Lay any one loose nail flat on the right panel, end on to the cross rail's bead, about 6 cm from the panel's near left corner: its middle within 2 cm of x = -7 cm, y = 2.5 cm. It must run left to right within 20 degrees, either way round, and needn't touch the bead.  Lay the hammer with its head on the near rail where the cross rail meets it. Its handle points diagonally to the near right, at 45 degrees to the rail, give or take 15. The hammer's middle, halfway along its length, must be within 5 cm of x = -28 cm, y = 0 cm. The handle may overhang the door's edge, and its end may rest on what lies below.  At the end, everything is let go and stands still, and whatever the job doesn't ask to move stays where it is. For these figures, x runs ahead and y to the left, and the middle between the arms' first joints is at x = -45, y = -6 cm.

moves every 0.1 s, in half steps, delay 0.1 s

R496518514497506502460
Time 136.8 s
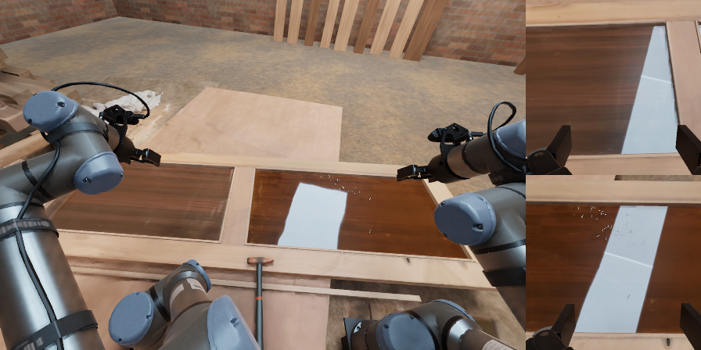C546 R618619362504586550600498496088 L410619375503587549600501491087

R496536528495512503460
R489568553490522506460
R485584566489528509460
R481606583484536512467
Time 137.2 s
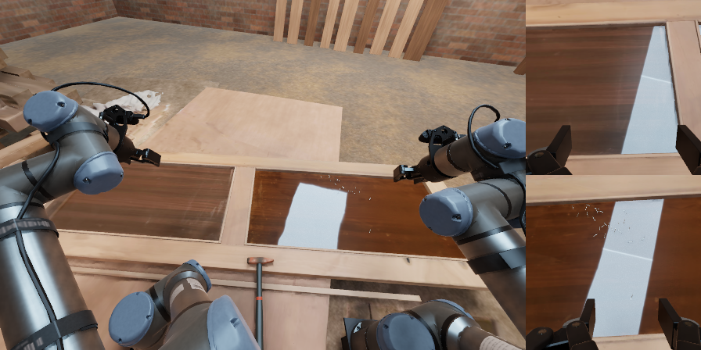C546 R617626368506588546599501486050 L410619375503587549600501491087

R481616590484540512479
R482624596481542511493
R481622594482540513500
R483620593482540513500
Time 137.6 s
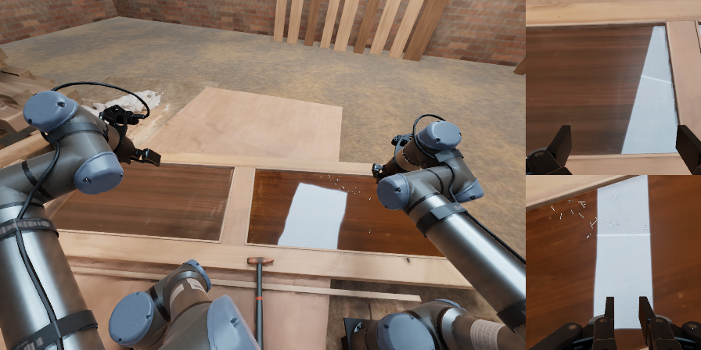C546 R613647384509593535593505462023 L410619375503587549600501491087

R481618594482540513500
R480620597482542513500
R479620595482542513500
R480622593482542513500
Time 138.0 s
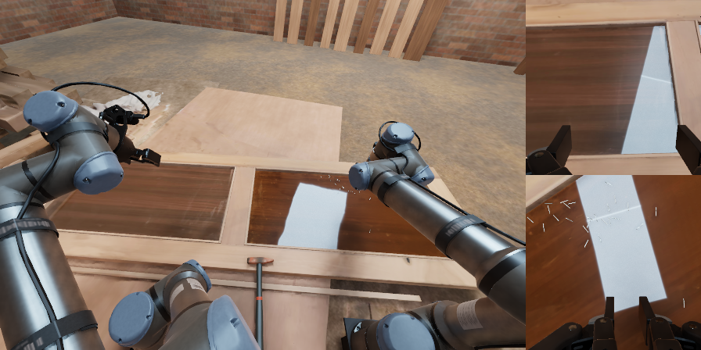C546 R609669402509597521579506439023 L410619375503587549600501491087

R481624590482540513500
R483622582484540512500
R485620574484538512500
R489608560484534509500
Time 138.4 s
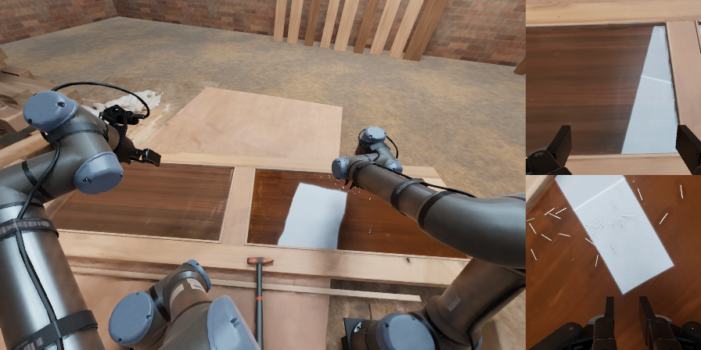C546 R606692417505599509561504421023 L410619375503587549600501491087

R490600550487528510500
R492582535491520505500
R495572526494514506500
R497552518497508502500
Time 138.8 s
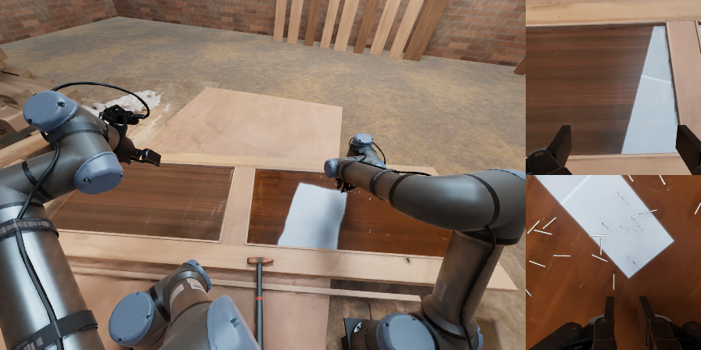C546 R604709426501600501547500412023 L410619375503587549600501491087

R498544513
R499522505
R499510503
hold
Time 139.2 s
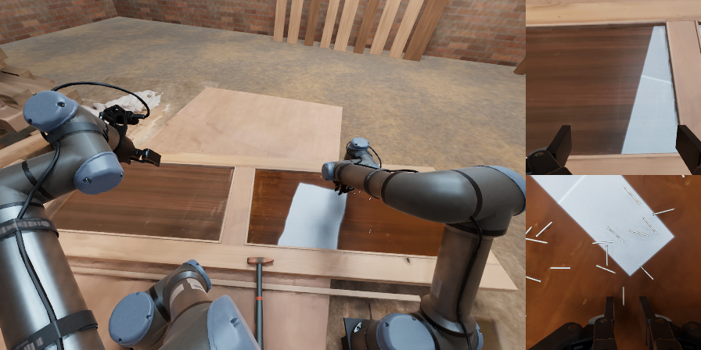C546 R604715428500600500545500410023 L410619375503587549600501491087

hold
R498502501500498500489
R499504503500498500489
R499506503500498500490
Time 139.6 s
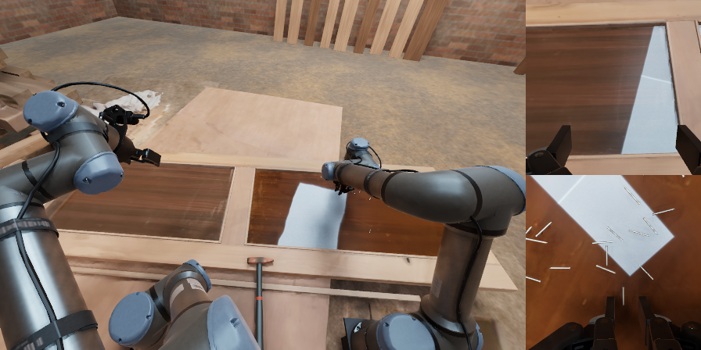C546 R604716428500600500545500411017 L410619375503587549600501491087

R499506503
R499506503
R499504503
R499504503
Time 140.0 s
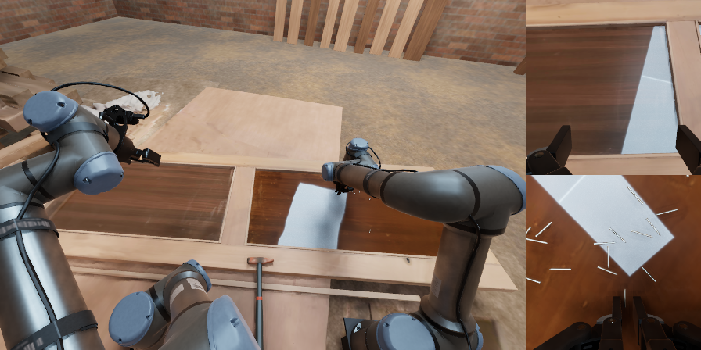C546 R604717428500600500545500411012 L410619375503587549600501491087

R499504503
R499504503
R499504503
R500504500
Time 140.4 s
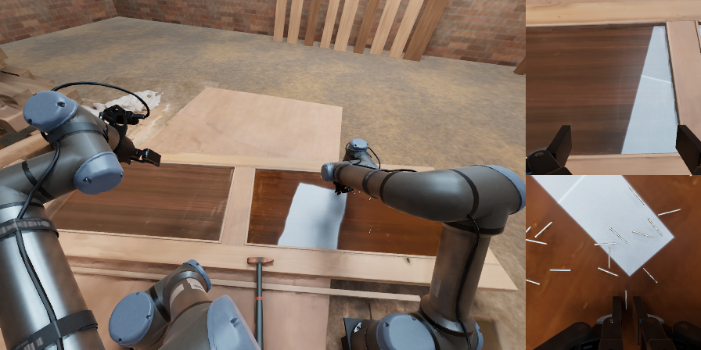C546 R604717428500600500545500411012 L410619375503587549600501491087

R500504500
R500504500
R500504500
R500506500
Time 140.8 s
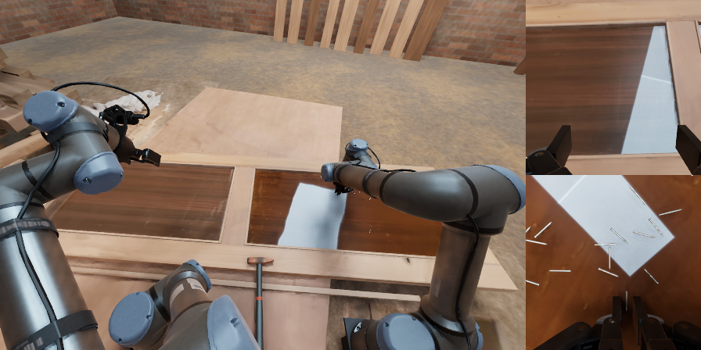C546 R604718428500600500545500411012 L410619375503587549600501491087

R500506500
R500506500
R500500500
hold
R501498497
hold
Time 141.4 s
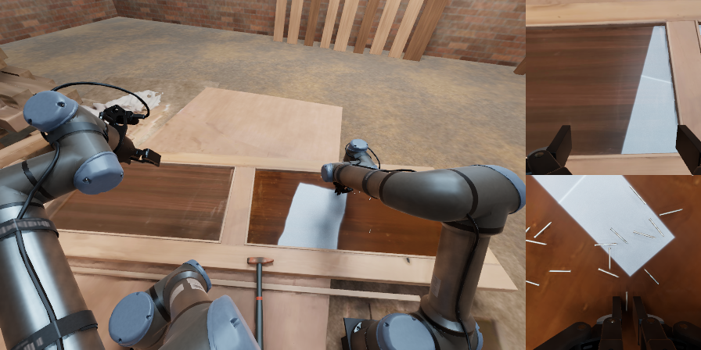C546 R604718428500600500545500411012 L410619375503587549600501491087

R500500500
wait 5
R500502500
hold
hold
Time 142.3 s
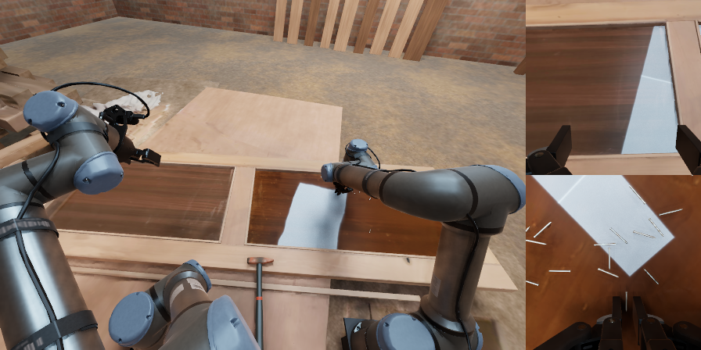C546 R604718428500600500545500411012 L410619375503587549600501491087

hold
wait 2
R500502500500500500488
R500502500500500500488
R500502500500500500489
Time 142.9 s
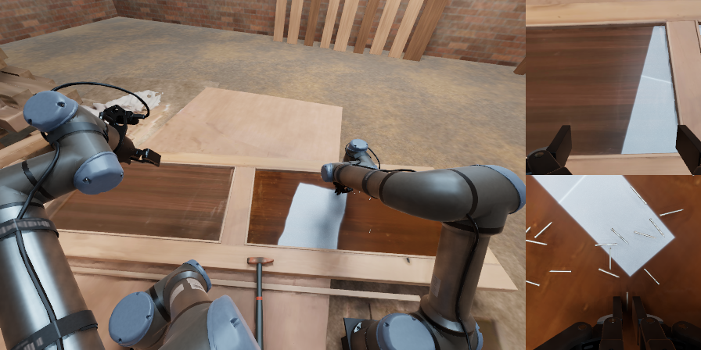C546 R604718428500600500545500411006 L410619375503587549600501491087

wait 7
R501494497
R501488497
R496472498
R492460498
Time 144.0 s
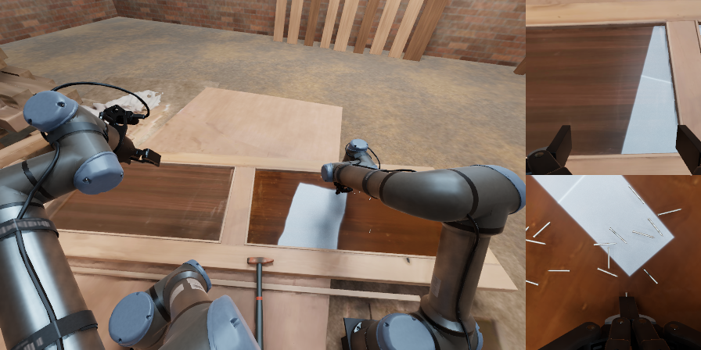C546 R604717428500600500545500411001 L410619375503587549600501491087

R486458496
R482466492
R486480496
R492490498
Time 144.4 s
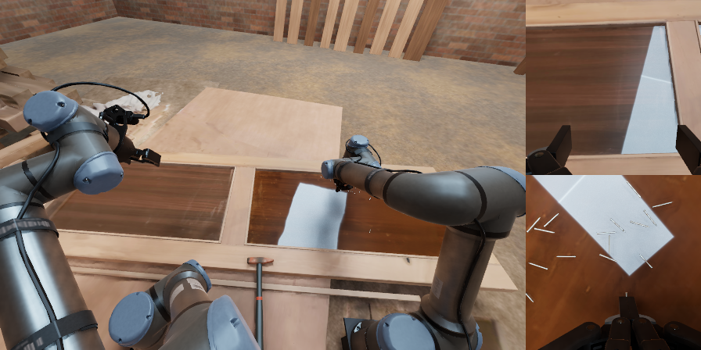C546 R602712427500600500545500411001 L410619375503587549600501491087

hold
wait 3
R482494489500504500499
R463490480
R431484461500510500499
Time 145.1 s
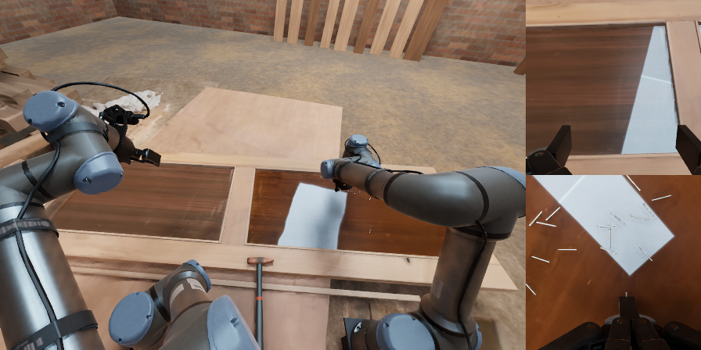C546 R600710426500600500544500410001 L410619375503587549600501491087

R413480454500514500499
R390476442500518500499
R380476438500518500499
R374480430500518500499
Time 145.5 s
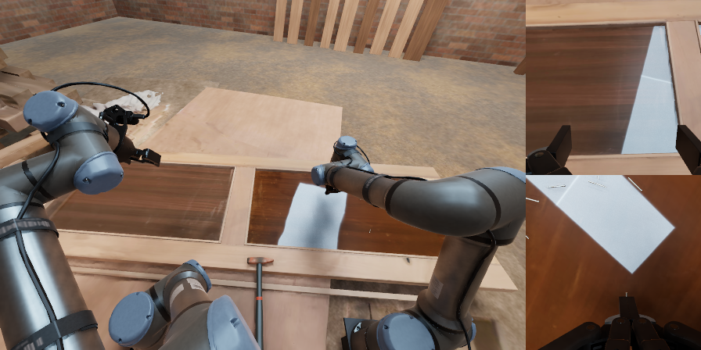C546 R583707417500600500536500407001 L410619375503587549600501491087

R374484430500520500499
R372490431500520500499
R373492433500520500499
R372496431500520500499
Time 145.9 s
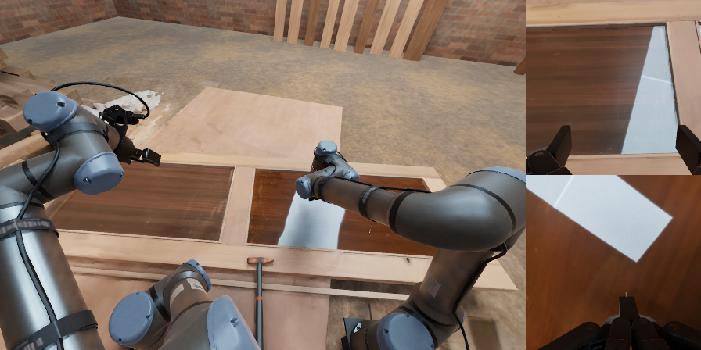C546 R560704405500600500525500403001 L410619375503587549600501491087

R372498431500520500499
R372500431502520499499
R373500433502518499499
R372500431500518500499
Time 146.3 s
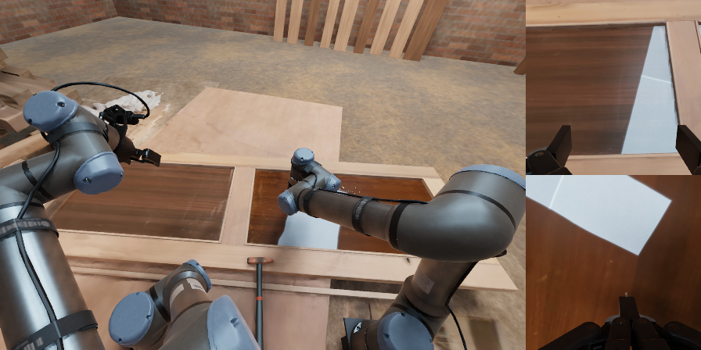C546 R536704392500600500512500401001 L410619375503587549600501491087

R372500431500518500499
R370502432500520500499
R370504432500520500499
R383514439500516500499
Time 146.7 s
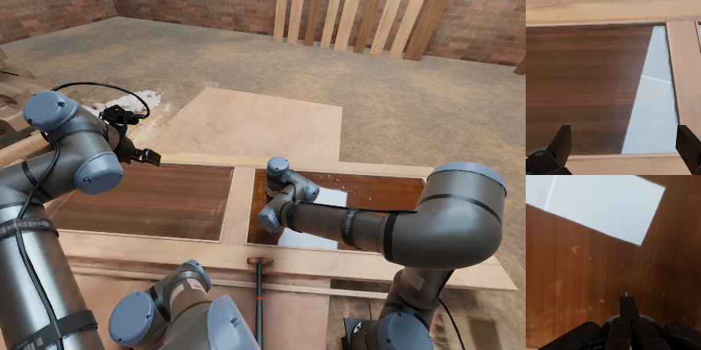C546 R513704380500600500500500400001 L410619375503587549600501491087

R392524442500512500499
R424544461
R447558473
R479558487
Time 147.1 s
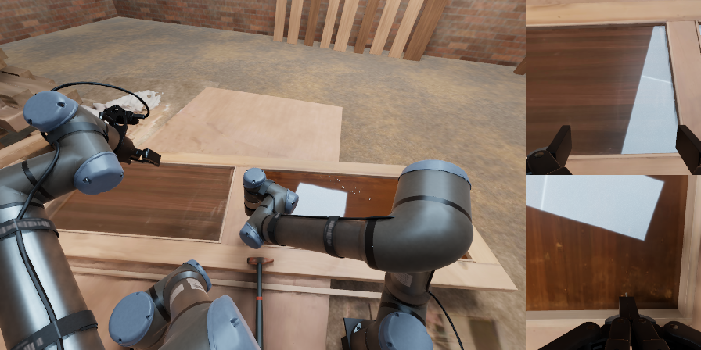C546 R495708370500600500493500400001 L410619375503587549600501491087

R492550493
R500532500
R500522500
R500510500
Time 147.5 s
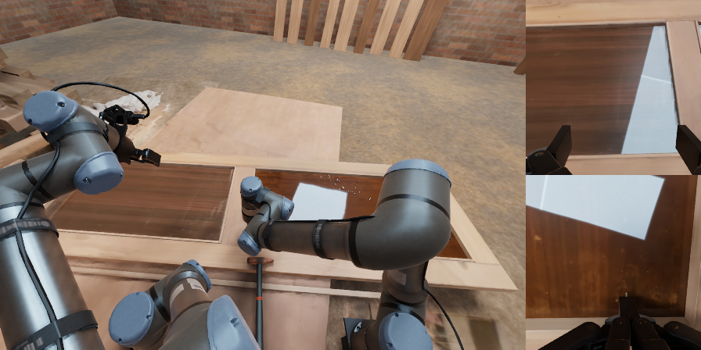C546 R493716369500600500493500400001 L410619375503587549600501491087

R502506499
hold
hold
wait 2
R500500500500500500518
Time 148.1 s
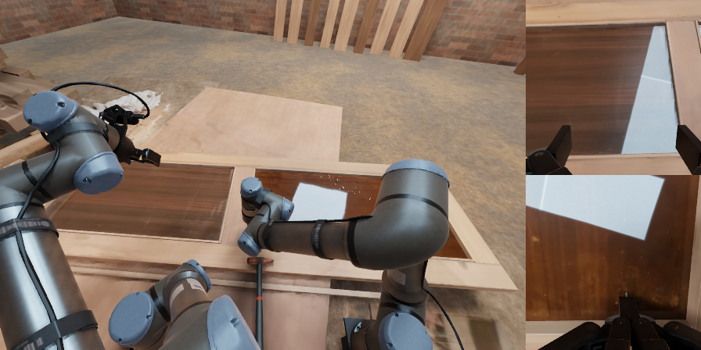C546 R493717369500600500493500400001 L410619375503587549600501491087

R500500500500500500518
R500500500500500500517
R500500500500500500505
hold
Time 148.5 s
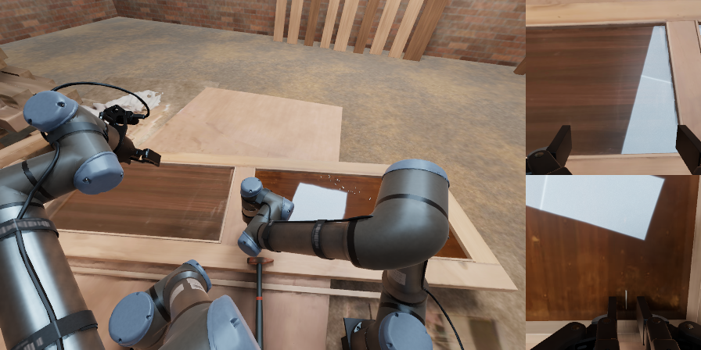C546 R493717369500600500493500400019 L410619375503587549600501491087

hold
R500484500
R500468500
R500438496500478500533
R501422490502456499533
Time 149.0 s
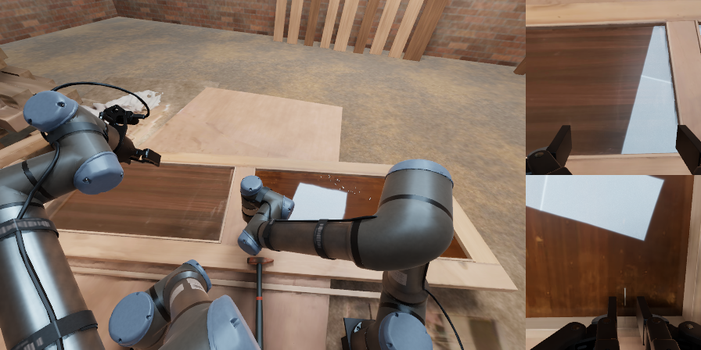C546 R493714369500600500495500400020 L410619375503587549600501491087

R507416464502426499531
R511424440502412496519
R518450411502402496508
R520474400502400496500
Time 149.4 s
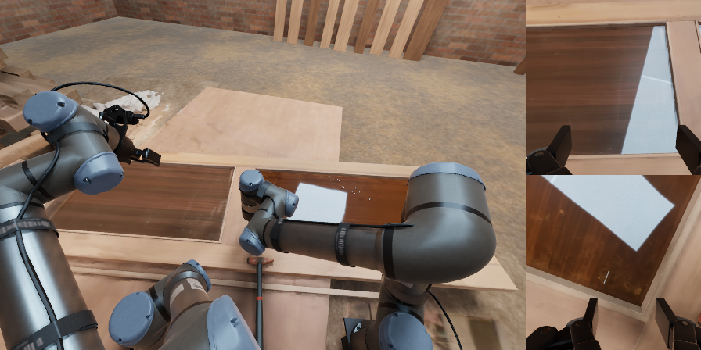C546 R495700361501600502539501408052 L410619375503587549600501491087

R524496394503402498500
R520500396503402498500
R519506398503406498500
R520510403502408496500
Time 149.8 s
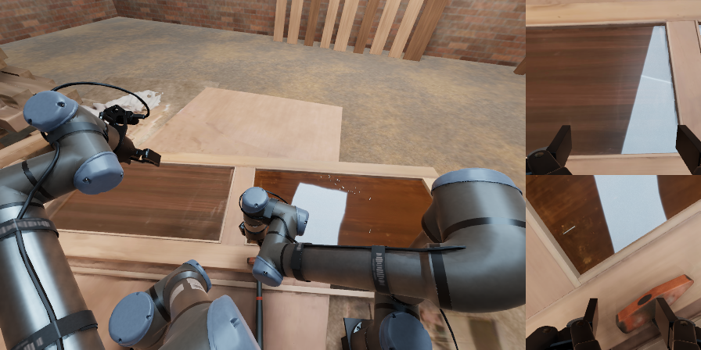C546 R499699342501600505585501448052 L410619375503587549600501491087

R517516418502422496500
R514518432503432498500
R508518451502452499500
R508514463502462499500
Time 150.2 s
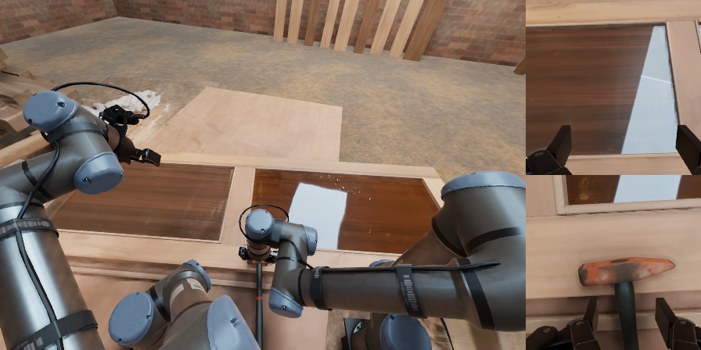C546 R502702328501600507600500494052 L410619375503587549600501491087

R503506482500482500500
R502502492500492500500
hold
hold
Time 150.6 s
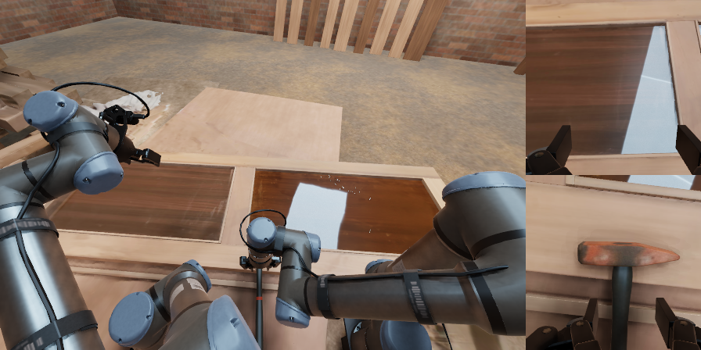C546 R502703324500600507600499506052 L410619375503587549600501491087

hold
R498508497
R496516493500504500500
R495532491501508502500
R497544490499510503500
R499548494498508501500
R501542497
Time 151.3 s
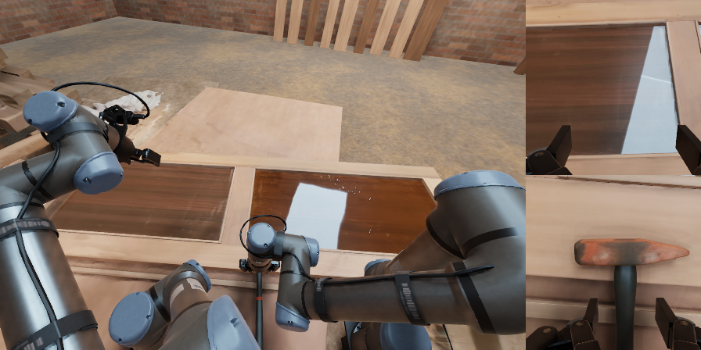C546 R502709323500600507600500501052 L410619375503587549600501491087

R500532500
R501524502
R500514500500500500460
R500506500500500500460
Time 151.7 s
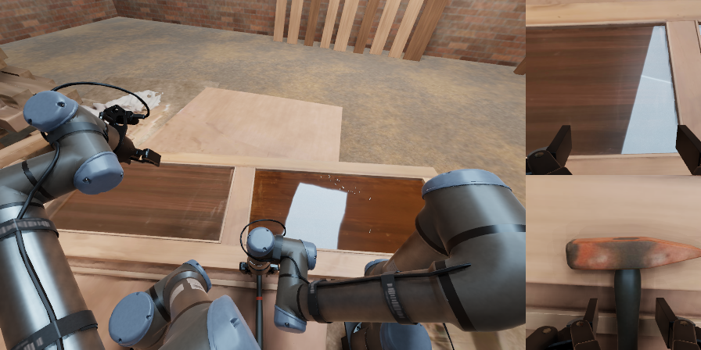C546 R502714323500600506600500500051 L410619375503587549600501491087

R500502500500500500460
R500500500500500500466
R500500500500500500478
R500500500500500500478
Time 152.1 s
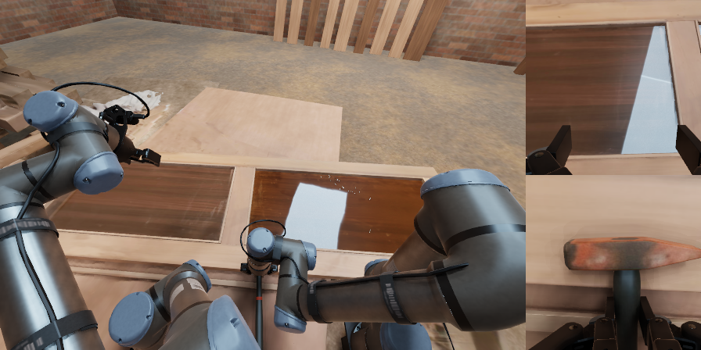C546 R502715323500600506600500500022 L410619375503587549600501491087

R500500500500500500478
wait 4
R500494500
R500486500
R500472500
R498464501
R498466501
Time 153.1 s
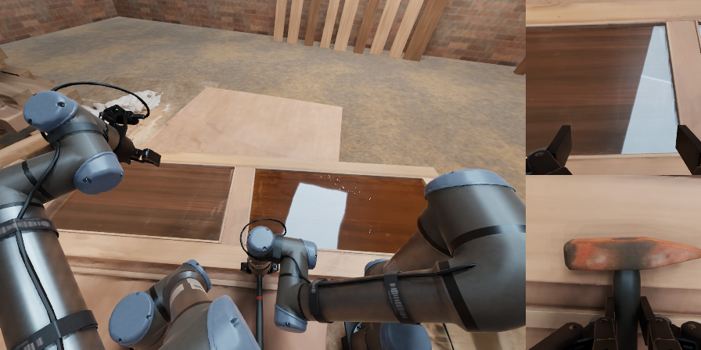C546 R502712323500600506600500500022 L410619375503587549600501491087

R498472501
R498484501
R497492499
hold
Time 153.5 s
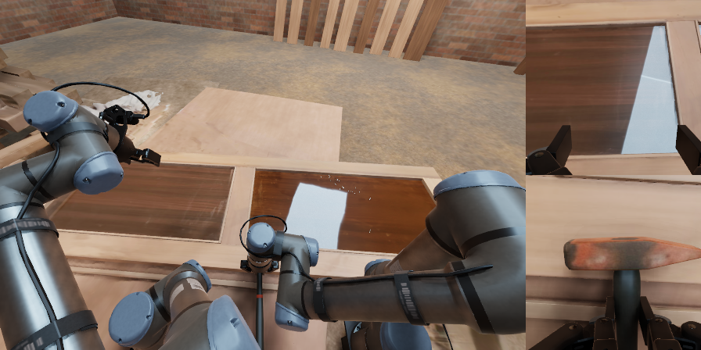C546 R502708323500600506600500500022 L410619375503587549600501491087

hold
R487498505500490500490
R477498509500480500490
R460496519497464499490
R452498521496454500490
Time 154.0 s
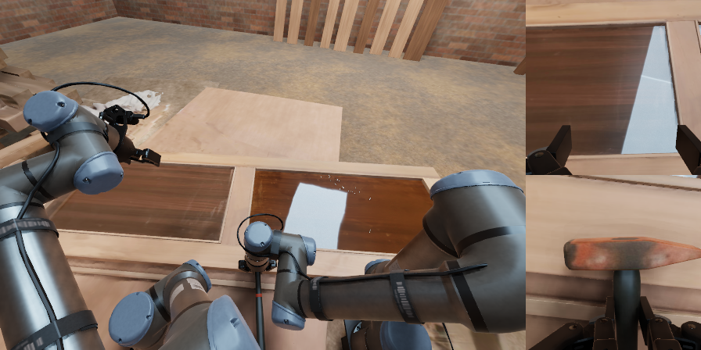C546 R499708324500600506600500508022 L410619375503587549600501491087

R440498528495442499490
R436500528495436499490
R433502532496434498490
R437508530495436499490
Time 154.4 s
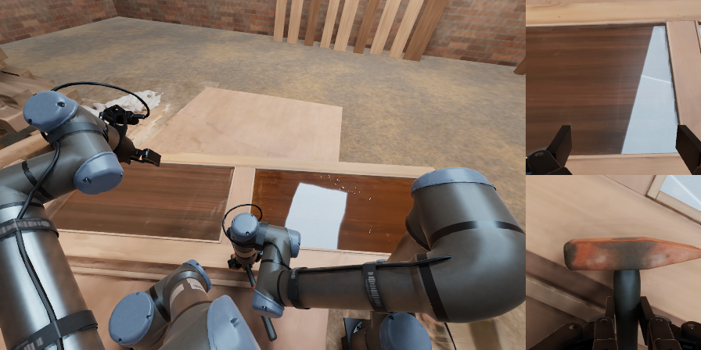C546 R489707328499600503590500543022 L410619375503587549600501491087

R451518524496448498490
R462524518496460498490
R482526508499480498490
R490524506498492501490
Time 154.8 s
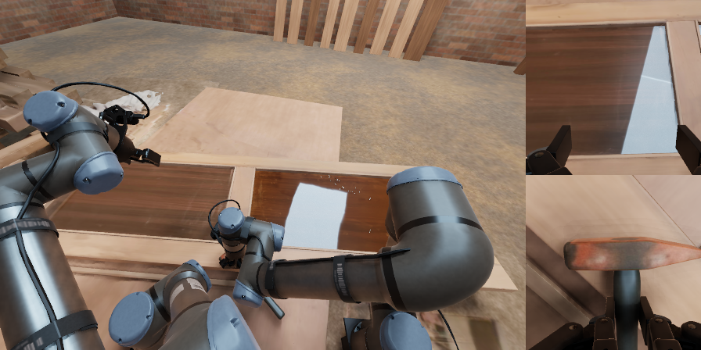C546 R480711332500600500573500568022 L410619375503587549600501491087

R500516500
R501512502
R500504500
hold
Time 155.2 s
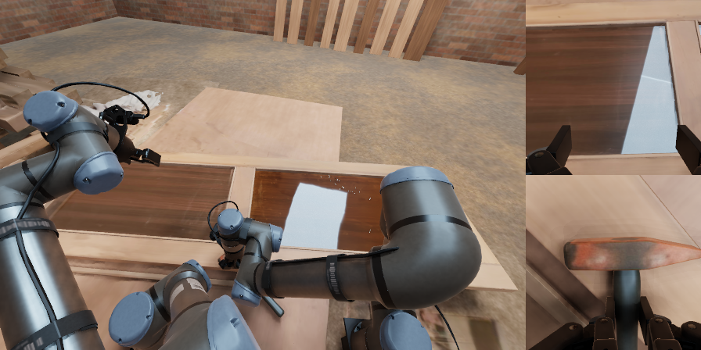C546 R479713333500600500572500570022 L410619375503587549600501491087

hold
hold
R500500500500500500530
R500500500500500500530
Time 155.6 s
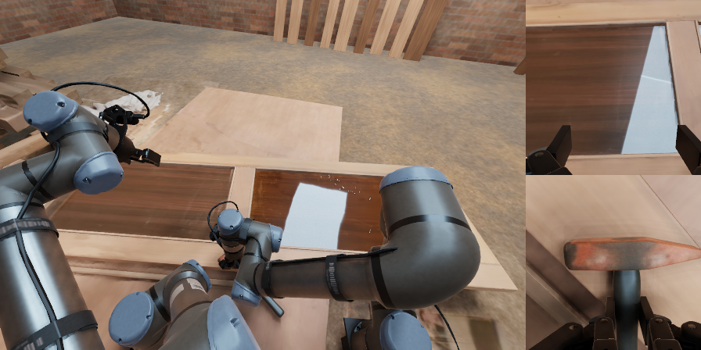C546 R479713333500600500572500570022 L410619375503587549600501491087

R500478500500500500530
R500456500500500500520
R504414502500500500509
R509392504
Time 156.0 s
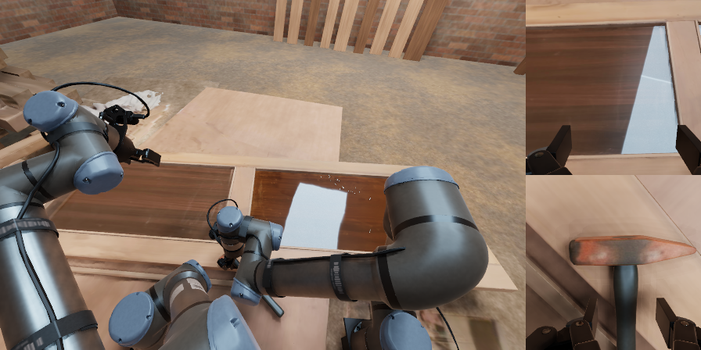C546 R480709333500600500572500570052 L410619375503587549600501491087

R534370515
R556368525
R581380536
R590398540
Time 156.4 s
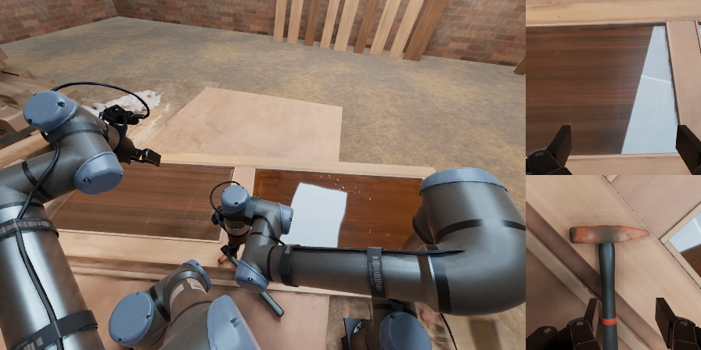C546 R486686335500600500572500570052 L410619375503587549600501491087

R588422536
R576432532
R555450523
R543460519
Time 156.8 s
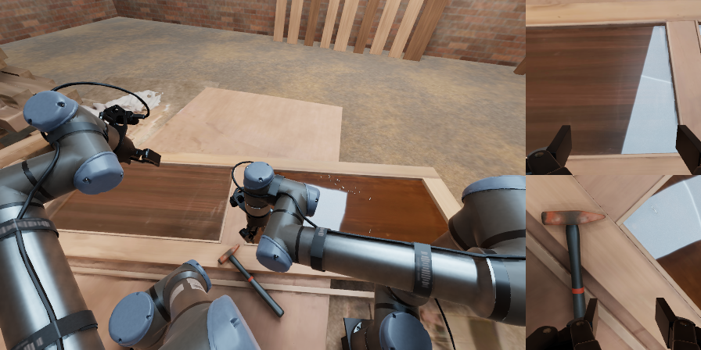C546 R501672342500600500572500570052 L410619375503587549600501491087

R522480510
R509490504
hold
hold
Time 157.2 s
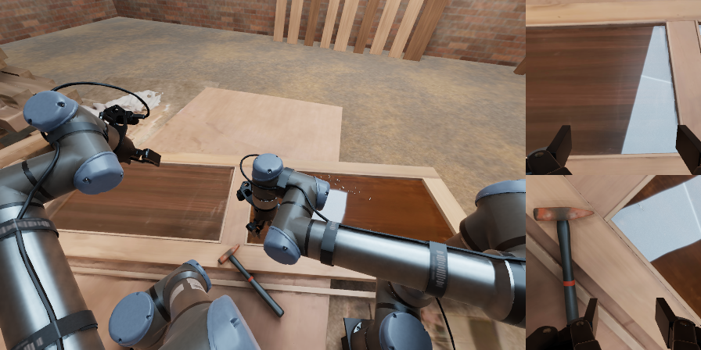C546 R505668344500600500572500570052 L410619375503587549600501491087

hold
hold
hold
hold
